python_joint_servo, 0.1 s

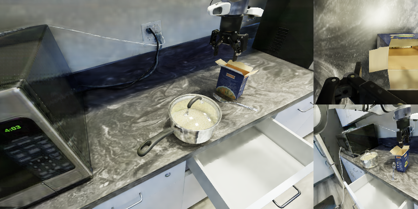R joints -10 48 10 -54 -8 99 -101, 752 -56 155, -6 0 -100, -99 -15 6, 88. Camera 323 458 466, 69 -29 -67, -45 -89 -8
arm.servo_j([-0.166, 0.839, 0.173, -0.947, -0.140, 1.720, -1.764])
arm.gripper.move(0.088)

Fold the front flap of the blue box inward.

arm.servo_j([-0.163, 0.892, 0.167, -0.963, -0.151, 1.766, -1.760])
